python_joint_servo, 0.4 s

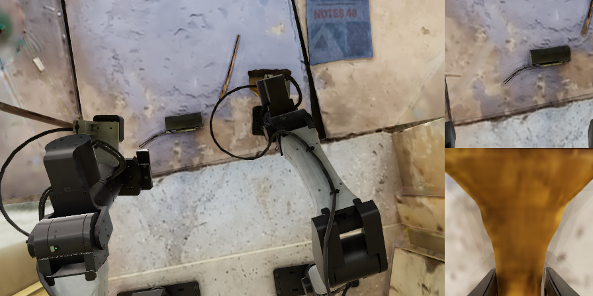R joints 8 110 71 -36 2 17, 398 -139 26, 26 1 -97, -15 -99 -5, 31. L joints -1 81 93 -71 5 5, 330 170 280, 49 -10 -86, -14 -99 4, 86. Camera 244 -6 963, 10 -1 -99, -15 -99 -1
right.servo_j([0.144, 1.928, 1.237, -0.621, 0.032, 0.292])
right.gripper.move(0.031)
left.servo_j([-0.015, 1.422, 1.618, -1.244, 0.095, 0.087])
left.gripper.move(0.086)

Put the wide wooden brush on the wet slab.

right.servo_j([0.132, 1.961, 1.211, -0.604, 0.074, 0.296])
right.gripper.move(0.000)
left.servo_j([-0.172, 1.655, 1.627, -1.069, 0.102, 0.018])
left.gripper.move(0.072)
